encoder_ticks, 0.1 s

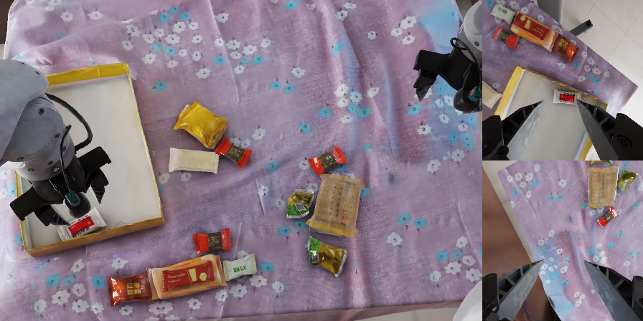R joints 54 -63 -121 -105 6 -32 4, 294 -444 157, 0 0 -100, 71 71 0, 66. L joints -25 -79 64 -85 -22 -31 -42, 404 128 104, -16 3 -99, -24 97 7, 52. Camera 100 2 825, 34 -17 -93, -44 -90 0
2665,1330,675,857,2119,1686,2098,66,1765,1148,2774,1084,1801,1693,1566,52

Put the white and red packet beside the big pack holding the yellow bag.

2665,1330,675,857,2119,1686,2098,65,1777,1153,2773,1112,1836,1639,1572,53
